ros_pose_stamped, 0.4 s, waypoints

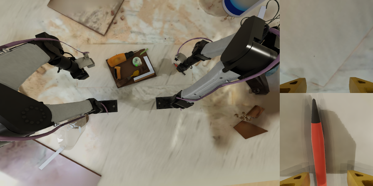R 268 -376 18, 1 -1 -100, 64 -77 1, 36. L 224 316 152, 0 -1 -100, -86 -51 0, 42. Camera 52 -3 674, 4 -4 -100, -6 -100 4
right_pose: {position: {x: 0.2682, y: -0.3763, z: 0.0180}, orientation: {x: 0.940, y: 0.342, z: 0.004, w: 0.006}}
right_gripper: {position: 0.0358}
left_pose: {position: {x: 0.2243, y: 0.3164, z: 0.1520}, orientation: {x: 0.870, y: -0.493, z: 0.002, w: 0.003}}
left_gripper: {position: 0.0420}

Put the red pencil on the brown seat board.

right_pose: {position: {x: 0.2612, y: -0.3724, z: 0.0119}, orientation: {x: 0.940, y: 0.342, z: -0.002, w: 0.000}}
left_pose: {position: {x: 0.2242, y: 0.3166, z: 0.1520}, orientation: {x: 0.870, y: -0.493, z: 0.002, w: 0.003}}
left_gripper: {position: 0.0416}
